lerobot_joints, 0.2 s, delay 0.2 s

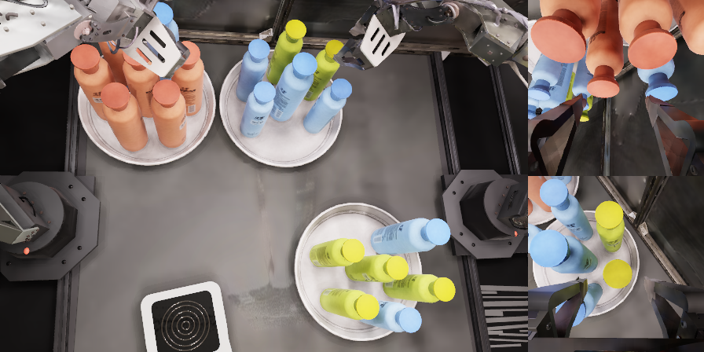R joints -36 6 -1 0 59 0, 289 -90 221, 26 37 -89, 82 -58 0, 65. L joints 41 -26 27 5 52 -3, 253 230 256, 38 -41 -83, 73 68 0, 64. Camera -109 192 846, 23 -18 -96, -5 -98 17
{"right_j1.pos": -36.1, "right_j2.pos": 5.6, "right_j3.pos": -1.3, "right_j4.pos": -0.4, "right_j5.pos": 58.7, "right_j6.pos": 0.0, "right_grip.pos": 99, "left_j1.pos": 41.4, "left_j2.pos": -25.5, "left_j3.pos": 26.8, "left_j4.pos": 4.6, "left_j5.pos": 52.3, "left_j6.pos": -3.3, "left_grip.pos": 98}

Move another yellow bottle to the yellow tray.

{"right_j1.pos": -36.2, "right_j2.pos": 6.4, "right_j3.pos": -1.0, "right_j4.pos": -0.3, "right_j5.pos": 57.3, "right_j6.pos": -0.2, "right_grip.pos": 99, "left_j1.pos": 43.5, "left_j2.pos": -23.4, "left_j3.pos": 24.7, "left_j4.pos": 4.5, "left_j5.pos": 51.7, "left_j6.pos": -2.9, "left_grip.pos": 99}
